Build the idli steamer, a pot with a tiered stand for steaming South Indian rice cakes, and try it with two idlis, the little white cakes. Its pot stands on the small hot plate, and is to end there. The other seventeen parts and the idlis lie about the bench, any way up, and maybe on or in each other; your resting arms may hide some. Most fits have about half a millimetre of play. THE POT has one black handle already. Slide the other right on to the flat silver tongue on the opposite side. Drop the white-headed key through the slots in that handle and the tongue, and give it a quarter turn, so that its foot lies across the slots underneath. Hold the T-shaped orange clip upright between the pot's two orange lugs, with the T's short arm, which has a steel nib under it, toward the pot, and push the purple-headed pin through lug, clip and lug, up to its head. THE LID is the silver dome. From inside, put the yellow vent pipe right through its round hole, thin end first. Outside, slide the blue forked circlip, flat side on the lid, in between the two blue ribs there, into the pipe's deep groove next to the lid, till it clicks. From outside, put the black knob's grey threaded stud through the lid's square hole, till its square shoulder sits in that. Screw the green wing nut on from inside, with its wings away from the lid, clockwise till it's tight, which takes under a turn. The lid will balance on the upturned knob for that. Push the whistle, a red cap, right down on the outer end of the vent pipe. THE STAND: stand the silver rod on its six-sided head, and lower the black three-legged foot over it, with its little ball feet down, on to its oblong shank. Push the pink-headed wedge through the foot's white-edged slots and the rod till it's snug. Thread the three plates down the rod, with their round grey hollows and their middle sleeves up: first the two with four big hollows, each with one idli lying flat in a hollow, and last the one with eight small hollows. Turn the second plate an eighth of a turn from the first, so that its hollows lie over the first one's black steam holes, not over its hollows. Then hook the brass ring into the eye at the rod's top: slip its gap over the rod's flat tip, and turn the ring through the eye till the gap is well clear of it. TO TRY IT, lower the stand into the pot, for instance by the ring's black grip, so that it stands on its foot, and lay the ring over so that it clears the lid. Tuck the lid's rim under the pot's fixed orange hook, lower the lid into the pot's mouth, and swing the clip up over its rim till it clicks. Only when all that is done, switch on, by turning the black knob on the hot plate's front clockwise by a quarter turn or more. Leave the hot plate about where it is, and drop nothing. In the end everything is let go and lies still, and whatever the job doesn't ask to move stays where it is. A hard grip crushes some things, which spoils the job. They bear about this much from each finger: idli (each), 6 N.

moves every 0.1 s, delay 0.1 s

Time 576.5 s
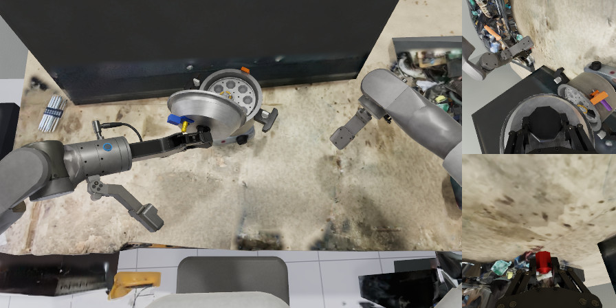C570 R598698353537587533435500576020e605610265 L487643311579548538447585503042e374619233

L501493508488488497490
L502493508489487496490
L502493509489487496490
L502494508489487496490
L502494510489487495490
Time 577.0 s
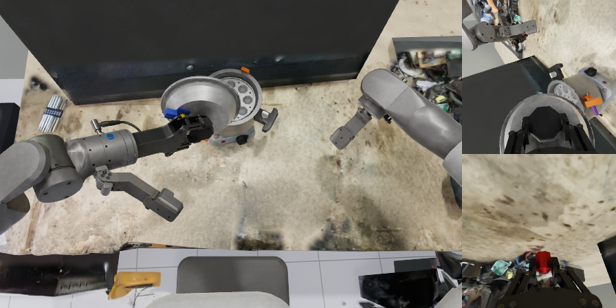C570 R598698353537587533435500576020e605610265 L488640316573552545457585470042e375616237

L502494510490487495490
L502495511490486495490
L502495511490486495490
L503495512491486494490
L503494513491486494490
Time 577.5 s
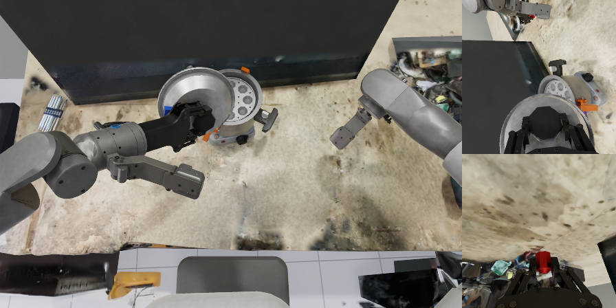C570 R598698353537587533435500576020e605610265 L489639320565556551477579444042e378613243

L503496512491486494490
L503496513492485493490
L503497513492485493490
L504498514491486493490
L504498514492486493490
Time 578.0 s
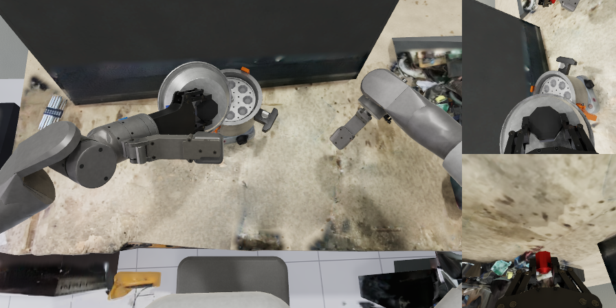C570 R598698353537587533435500576020e605610265 L490638326557558557504568427042e383611250

L504498515493485493490
L505500514493485492490
L505501515493485492490
L505501515493485492490
L505501516493485491490
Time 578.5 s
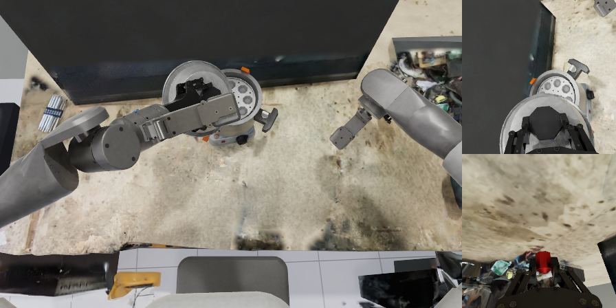C570 R598698353537587533435500576020e605610265 L492639333548560563534554423042e388612259

L506502516494485491490e514498515
L505503516494485492490e513492512
L502500511498490496490
L503500512498491495490
L504503513496488492490e510492507
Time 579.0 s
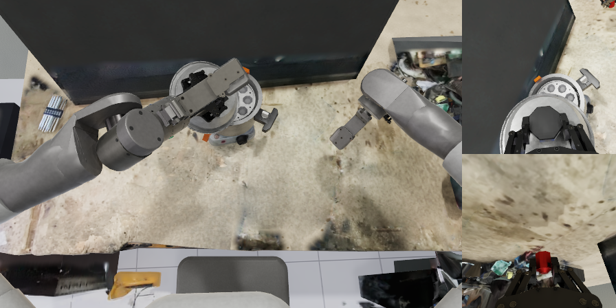C570 R598698353537587533435500576020e605610265 L494641338541562567556541428042e395612266

L503502511498490494490e508489504
L501501512499490495490
L503503514497488493490
L503504512497490495490
L502504511498491495490
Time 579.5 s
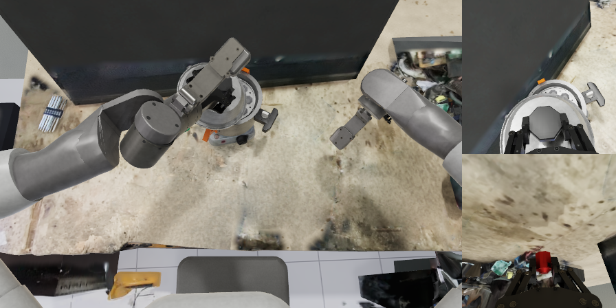C570 R598698353537587533435500576020e605610265 L496644343535562570573529438042e399610269

L502504512498490494490
L503505512498489494490
L502503508499493496490
L501503507499494497490
L500504509499493496490
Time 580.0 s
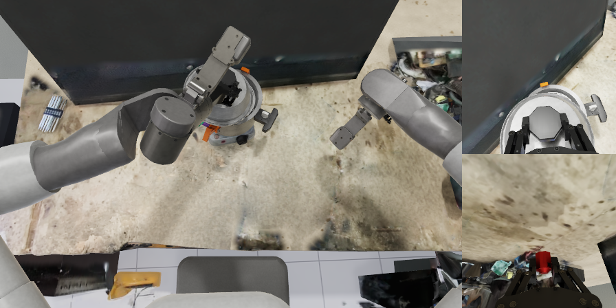C570 R598698353537587533435500576020e605610265 L497646347530562573583520448042e403611273

L502504509499493496490
L501504508499493496490
L501503507499494496490
L500503506499496498490
L500502506500496498490
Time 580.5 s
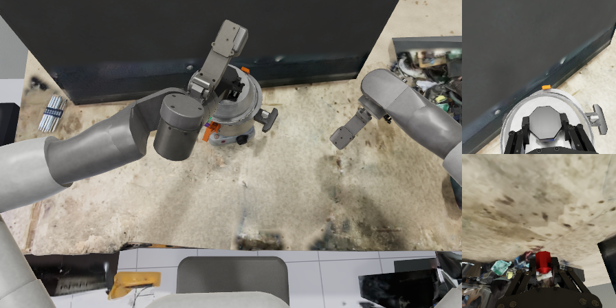C570 R598698353537587533435500576020e605610265 L498648349527562574589513456042e406612275

L500501506500496497490
L500502505499496498490
L500502506500496498490
L501501506500496498490
L500502505500496498490
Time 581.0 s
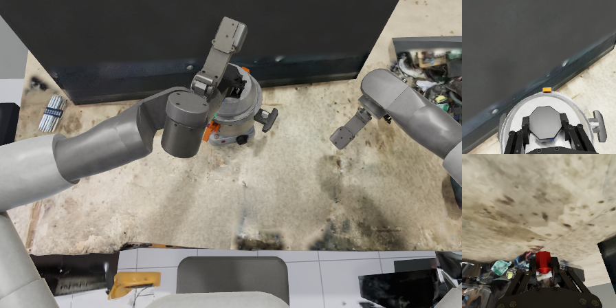C570 R598698353537587533435500576020e605610265 L499649351525562574592509461042e408613276

L500501505500496497490
L500502505500496497490
L500501505500496498490
L500501505500496498490
L500501505500496498490
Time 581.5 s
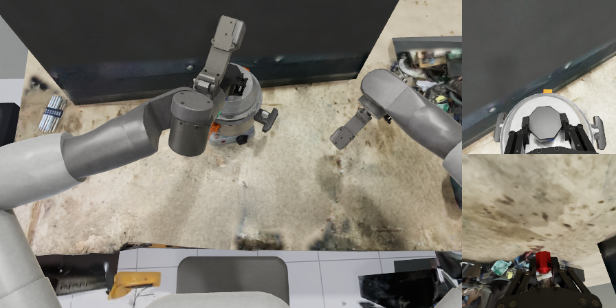C570 R598698353537587533435500576020e605610265 L499650352523562575594505467042e410614277

L500501505500496498490
L500501504500497498490
L500500503
L499499503
L499498502
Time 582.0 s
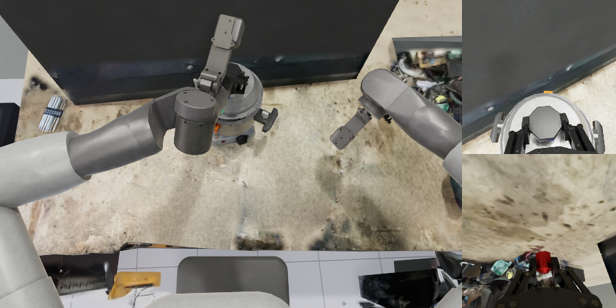C570 R598698353537587533435500576020e605610265 L500651353522562575595503470042e411614278

L499499502
L499499502
L499499502
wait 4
L500502500
L500504500500500501490
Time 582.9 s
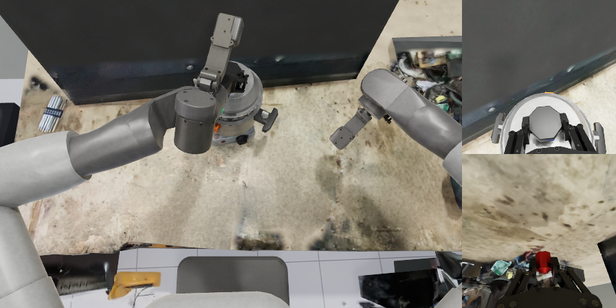C570 R598698353537587533435500576020e605610265 L499651354522561576596503471042e411614278

L500506500
L500507500499499501490
L500507500
L500506500
L499506500
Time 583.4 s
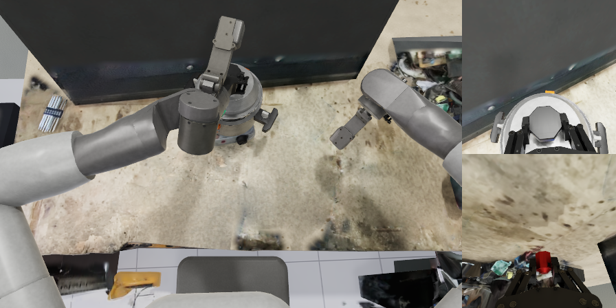C570 R598698353537587533435500576020e605610265 L499653354520562576596504471042e412615279

L500506500
L500506499
L500505499e501496500
L501505499e501495500
L500504499
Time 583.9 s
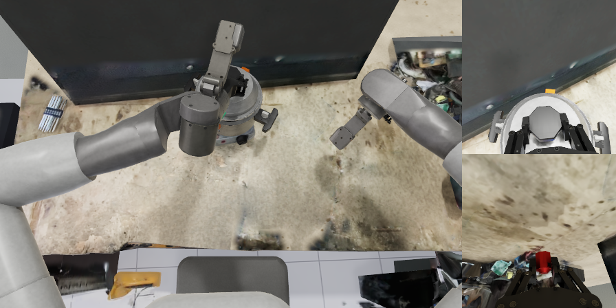C570 R598698353537587533435500576020e605610265 L499656354520562576596504472042e412615279

L500504499
L501504499
L500505499
L500504499
L500504499
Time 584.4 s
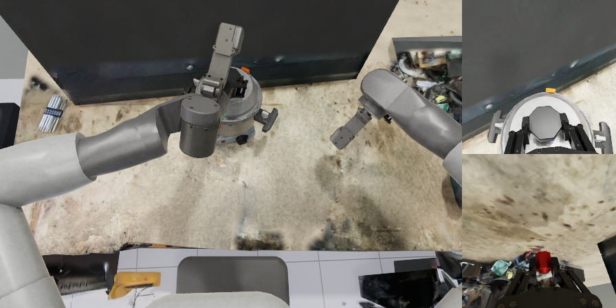C570 R598698353537587533435500576020e605610265 L499657354520562576596504472042e412615279

L500504499
L500504499
L500502499
hold
hold
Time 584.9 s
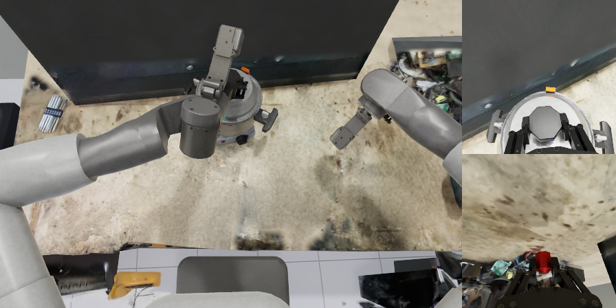C570 R598698353537587533435500576020e605610265 L499658354520562576596504472042e412616279

hold
L501501499499500501490
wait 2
L500501500
L501501501
L502501503
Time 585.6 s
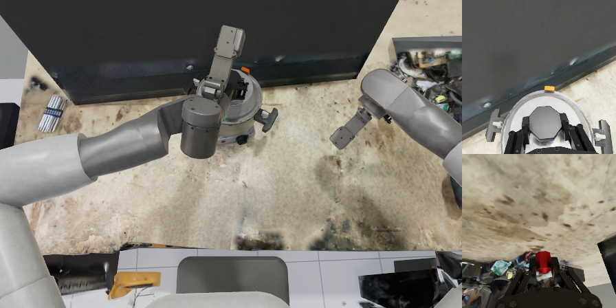C570 R598698353537587533435500576020e605610265 L500658354520563575596504471042e412616279

L502501503
L502501503
L502501502
L502501501
hold
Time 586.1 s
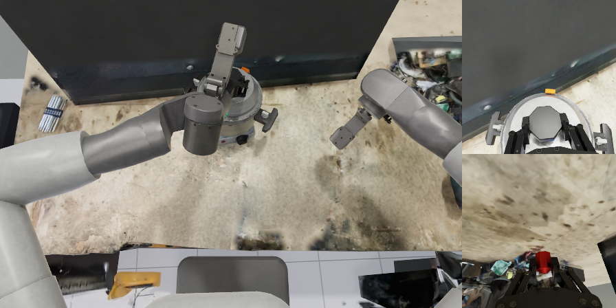C570 R598698353537587533435500576020e605610265 L500658356519563575596504472042e413616279

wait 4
L501501499501501500490
L500502499502501499490
L499502498503500498490
L498502498503500498490
L499503497503500498490
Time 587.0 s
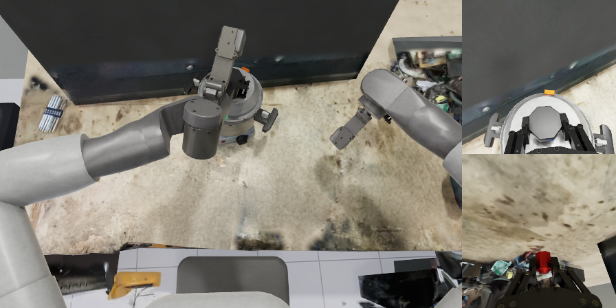C570 R598698353537587533435500576020e605610265 L500659355521560577596503471042e412617279

L499503498503500498490
L499503498503500499490
L499503498503500499490
L499503498503500498490
L499503498503501498490e495497497
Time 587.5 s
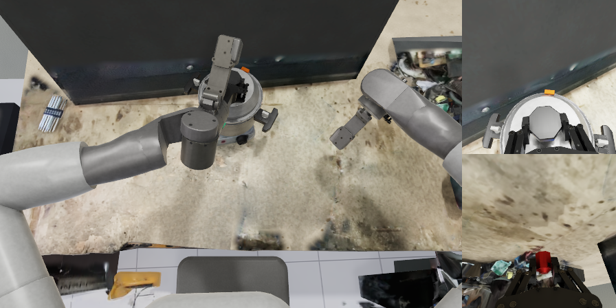C570 R598698353537587533435500576020e605610265 L500660355522555581596502472042e410618278

L499503498503501498490e495496497
L499502498
L500502498501500499490
hold
hold
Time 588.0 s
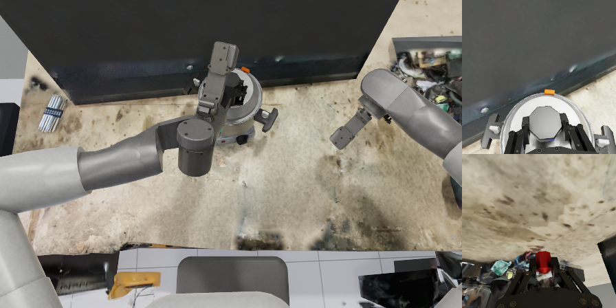C570 R598698353537587533435500576020e605610265 L499661354524552582596501471042e408618277

hold
hold
L500501499500500500514
L500501500500500500509
L500501500500500500507
hold
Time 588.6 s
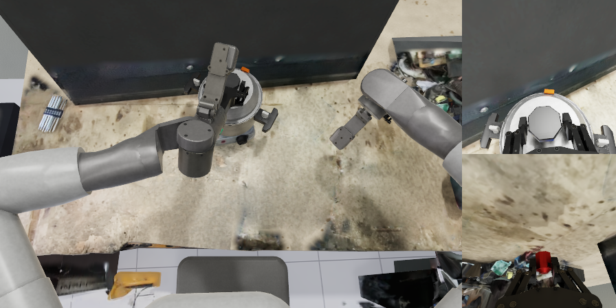C570 R598698353537587533435500576020e605610265 L500661354524551582596501471050e408618277

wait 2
L499497496
L498495493
L496492490
L495491489
L496490488
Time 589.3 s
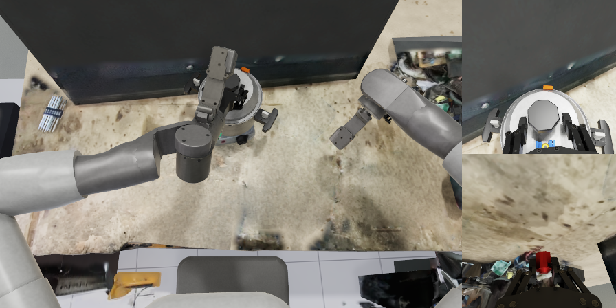C570 R598698353537587533435500576020e605610265 L498659350524552582596501471050e406617276

L497491490
L497491492e496488496
L496492492e496487495
L497494495
L499498499
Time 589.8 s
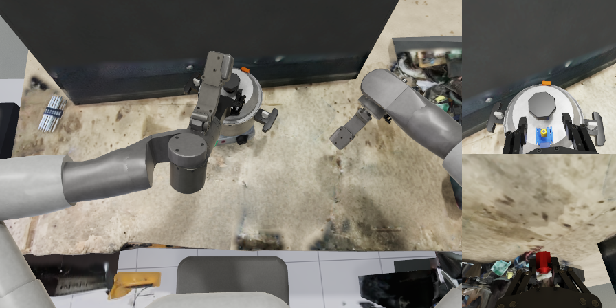C570 R598698353537587533435500576020e605610265 L497656346524551582596501471050e405614274

hold
hold
L499493500
L499487500
L499483501
L499487502
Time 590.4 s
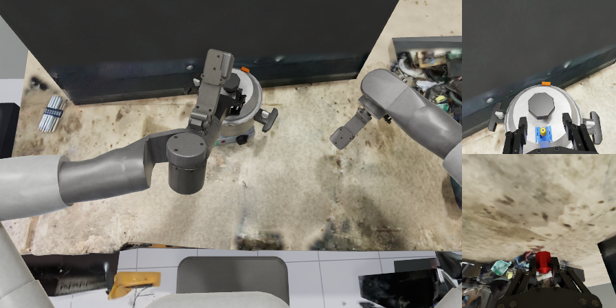C570 R598698353537587533435500576020e605610265 L498653345524552582596501471050e404612274

L499493502
L499497501
L499498501
L499498501
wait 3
L499499502e499500499
L497499505501501500500e496499497
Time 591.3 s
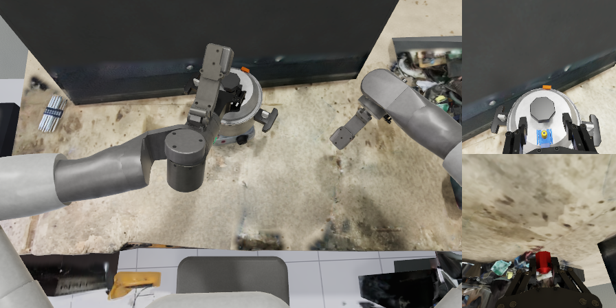C570 R598698353537587533435500576020e605610265 L497651346524551582596501471050e404611273

L495497509503503499500e492499494
L491497513504504499500e488498491
L488497515504505499500e485498488
L485497516504506499500e483498486
L481498516504507499500e480498483
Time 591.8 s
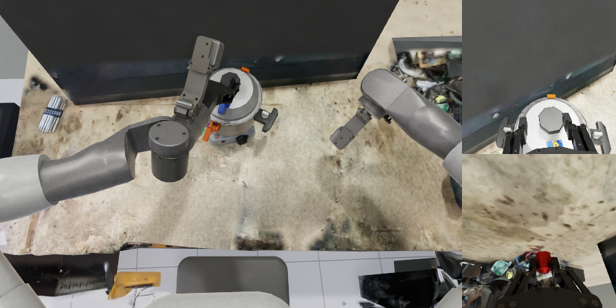C570 R598698353537587533435500576020e605610265 L494648352533545583593501463050e398611268

L478500514504507499500e479498480
L475502511504508500500e479499478
L473505508503509501500e478500476
L470508504502509502500e479502475
L469512499501510502500e479503474
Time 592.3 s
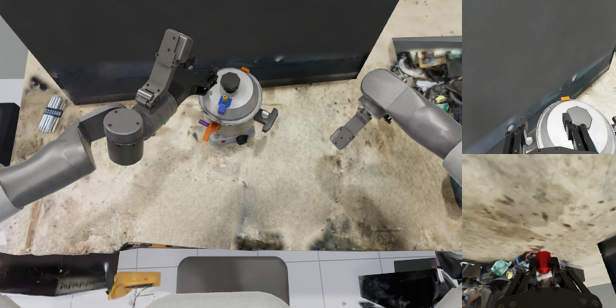C570 R598698353537587533435500576020e605610265 L483649356547539579585505447050e388611258

L468516494499510502500e480504473
L467519490497509502500e482505473
L469520486496509502500e484506474
L471522483496509502500e486506475
L473522481496508501500e488507476
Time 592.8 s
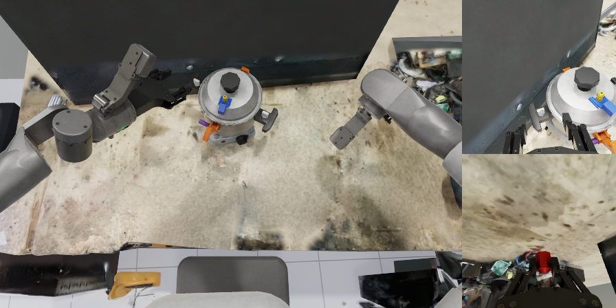C570 R598698353537587533435500576020e605610265 L468658350560544567573505432050e379613245

L476521480495507501500e490507479
L479519481495506501500e492506482
L483516484496505501500e494505485
L488512487497504500500e496504489
L493507492498502500500e498503494
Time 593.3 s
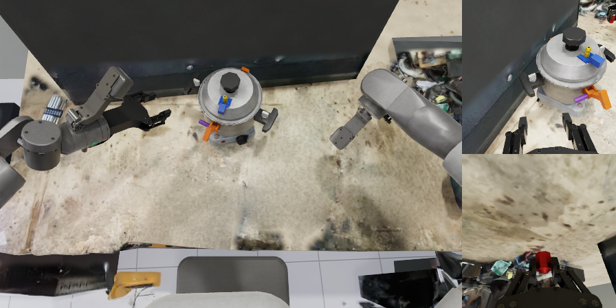C570 R598698353537587533435500576020e605610265 L459667341566550557565501424050e375616237

L497503497e499501497
hold
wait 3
R487493505500497501490e496496503
R453474516501491503490e484486510
R408449526503482505490e468473518
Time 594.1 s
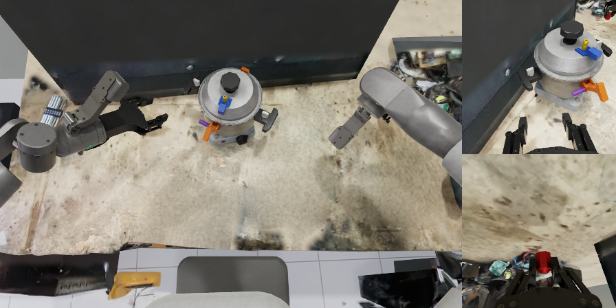C570 R591695355534588534431499572020e601606267 L458668340566550556565500424050e375616236

R372427525504474505490e454461520
R350416509503469503490e442452516
R406447500502480501490e462469508
R409450487502479499490e460469501
R390448467499474497490e448462497
